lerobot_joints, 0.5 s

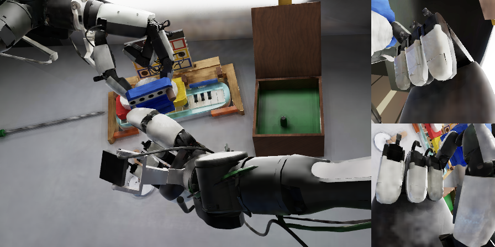R joints -26 -64 35 -61 -37 165, 377 58 215, 86 43 28, -22 -18 96, 10, tips 40 91 66, 42 55 72, 22 76 5, 36 77 -8, 48 76 -26. L joints 12 -92 129 94 -81 -61, 447 62 209, -86 -46 -19, 48 -87 -7, 42, tips 37 -100 66, 37 -31 69, 23 -70 6, 37 -68 -8, 51 -65 -21. Camera 6 -211 719, 56 29 -77, 20 -96 -22
{"right_j1.pos": -26.5, "right_j2.pos": -64.5, "right_j3.pos": 34.9, "right_j4.pos": -61.3, "right_j5.pos": -36.5, "right_j6.pos": 164.8, "right_grip.pos": 11, "right_thumb_x.pos": 39.6, "right_thumb_y.pos": 91.4, "right_thumb_z.pos": 66.2, "right_index_x.pos": 42.0, "right_index_y.pos": 55.1, "right_index_z.pos": 72.2, "right_middle_x.pos": 22.4, "right_middle_y.pos": 76.3, "right_middle_z.pos": 5.4, "right_ring_x.pos": 35.6, "right_ring_y.pos": 77.0, "right_ring_z.pos": -7.9, "right_little_x.pos": 47.8, "right_little_y.pos": 75.8, "right_little_z.pos": -25.9, "left_j1.pos": 12.0, "left_j2.pos": -92.4, "left_j3.pos": 128.9, "left_j4.pos": 94.4, "left_j5.pos": -81.2, "left_j6.pos": -60.8, "left_grip.pos": 44, "left_thumb_x.pos": 36.5, "left_thumb_y.pos": -100.3, "left_thumb_z.pos": 66.4, "left_index_x.pos": 36.7, "left_index_y.pos": -31.4, "left_index_z.pos": 69.0, "left_middle_x.pos": 23.1, "left_middle_y.pos": -69.9, "left_middle_z.pos": 5.6, "left_ring_x.pos": 37.4, "left_ring_y.pos": -68.1, "left_ring_z.pos": -8.4, "left_little_x.pos": 50.8, "left_little_y.pos": -65.4, "left_little_z.pos": -21.1}

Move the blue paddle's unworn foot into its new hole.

{"right_j1.pos": -23.7, "right_j2.pos": -66.5, "right_j3.pos": 38.0, "right_j4.pos": -56.7, "right_j5.pos": -37.2, "right_j6.pos": 160.5, "right_grip.pos": 0, "right_thumb_x.pos": 39.7, "right_thumb_y.pos": 91.5, "right_thumb_z.pos": 66.2, "right_index_x.pos": 42.0, "right_index_y.pos": 55.1, "right_index_z.pos": 72.2, "right_middle_x.pos": 22.4, "right_middle_y.pos": 76.3, "right_middle_z.pos": 5.4, "right_ring_x.pos": 35.6, "right_ring_y.pos": 77.0, "right_ring_z.pos": -7.9, "right_little_x.pos": 47.9, "right_little_y.pos": 75.8, "right_little_z.pos": -25.9, "left_j1.pos": 12.0, "left_j2.pos": -91.6, "left_j3.pos": 127.1, "left_j4.pos": 94.4, "left_j5.pos": -80.3, "left_j6.pos": -60.8, "left_grip.pos": 0, "left_thumb_x.pos": 36.5, "left_thumb_y.pos": -100.5, "left_thumb_z.pos": 66.4, "left_index_x.pos": 36.7, "left_index_y.pos": -31.3, "left_index_z.pos": 69.0, "left_middle_x.pos": 23.1, "left_middle_y.pos": -69.9, "left_middle_z.pos": 5.6, "left_ring_x.pos": 37.4, "left_ring_y.pos": -68.1, "left_ring_z.pos": -8.4, "left_little_x.pos": 50.8, "left_little_y.pos": -65.4, "left_little_z.pos": -21.2}
